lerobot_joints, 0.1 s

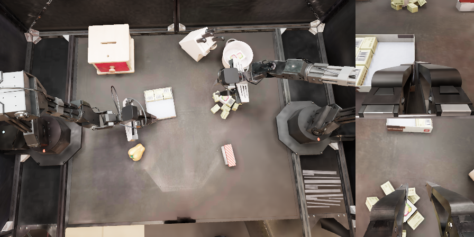R joints -36 -10 52 66 25 -104, 142 -141 88, 0 68 -74, 98 13 12, 26. L joints 10 14 66 4 -53 1, 54 95 28, 10 -90 -42, -99 -11 1, 1. Camera -146 15 917, 22 -1 -98, -4 -100 0
{"right_j1.pos": -36.1, "right_j2.pos": -9.6, "right_j3.pos": 52.0, "right_j4.pos": 66.1, "right_j5.pos": 24.8, "right_j6.pos": -103.8, "right_grip.pos": 45, "left_j1.pos": 9.8, "left_j2.pos": 13.8, "left_j3.pos": 66.0, "left_j4.pos": 4.2, "left_j5.pos": -53.2, "left_j6.pos": 0.6, "left_grip.pos": 1}

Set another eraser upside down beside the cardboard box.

{"right_j1.pos": -40.2, "right_j2.pos": -9.3, "right_j3.pos": 56.5, "right_j4.pos": 77.4, "right_j5.pos": 28.3, "right_j6.pos": -117.1, "right_grip.pos": 43, "left_j1.pos": 9.8, "left_j2.pos": 13.8, "left_j3.pos": 66.0, "left_j4.pos": 4.2, "left_j5.pos": -53.2, "left_j6.pos": 0.6, "left_grip.pos": 0}
